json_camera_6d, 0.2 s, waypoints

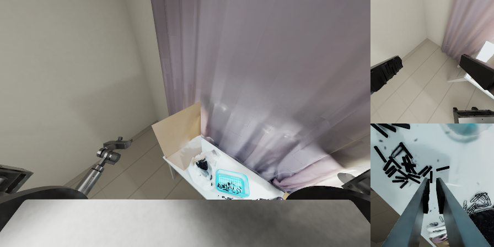R 488 701 970, 0 66 75, 92 -30 26, 11. L -521 151 1039, 1 -11 99, 100 0 -1, 96. Base. Camera 1237, -1 -66 -75
{"right": {"position": [0.488, 0.701, 0.970], "rotation": [-0.396, -0.688, 0.608, 0.918, -0.300, 0.259], "gripper": 0.011}, "left": {"position": [-0.521, 0.151, 1.039], "rotation": [-0.002, -0.994, -0.107, 1.000, -0.001, -0.010], "gripper": 0.096}, "base": [0.000, 0.000, 0.000]}

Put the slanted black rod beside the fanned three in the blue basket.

{"right": {"position": [0.488, 0.713, 0.970], "rotation": [-0.378, -0.693, 0.614, 0.926, -0.290, 0.243], "gripper": 0.009}, "left": {"position": [-0.521, 0.151, 1.039], "rotation": [-0.002, -0.994, -0.107, 1.000, -0.001, -0.010], "gripper": 0.096}, "base": [0.000, 0.000, 0.000]}
